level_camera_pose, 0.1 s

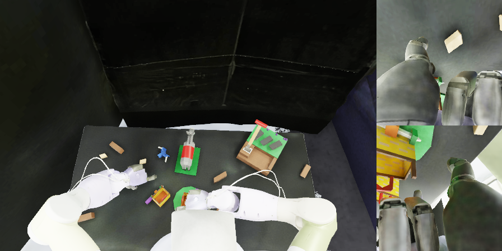R 15 1196 214, -18 98 -12, 90 12 -43, 66, tips -50 -64 199, -47 -141 197, -18 -81 94, 4 -77 91, 19 -89 78. L -209 1237 373, -6 96 26, 84 -10 53, 83, tips -57 56 197, -56 154 196, -19 77 97, 5 76 97, 19 85 80. Camera 1285, 1 88 48, 100 -1 0
R504799303482598488590512457066t500500500i500500500m500500500r500500500l500500500 L448809343494596526584490553083t500500500i500500500m500500500r500500500l500500500

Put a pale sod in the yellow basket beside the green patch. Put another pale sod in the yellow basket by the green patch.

R508798298470594484580515441068 L448809343494596526584490553086
